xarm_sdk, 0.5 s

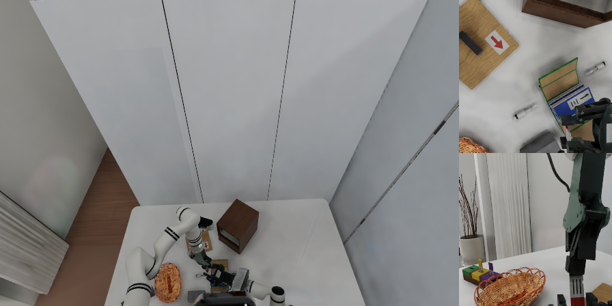R 306 84 117, 42 88 -20, 90 -43 0, 29. L 314 98 162, -25 -11 -96, -42 -88 21, 2. Camera -48 -35 1271, 69 -1 -72, -4 -100 -3
right.set_servo_cartesian([306.2, 84.0, 117.3, 179.2, -78.2, 65.2])
right.set_gripper_position(409)
left.set_servo_cartesian([313.9, 98.2, 162.0, 167.8, 10.1, -27.7])
left.set_gripper_position(24)

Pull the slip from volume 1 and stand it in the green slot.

right.set_servo_cartesian([300.9, 41.7, 118.3, 172.5, -71.6, 73.5])
right.set_gripper_position(355)
left.set_servo_cartesian([306.2, 125.2, 168.0, 168.7, 9.5, -29.9])
left.set_gripper_position(0)
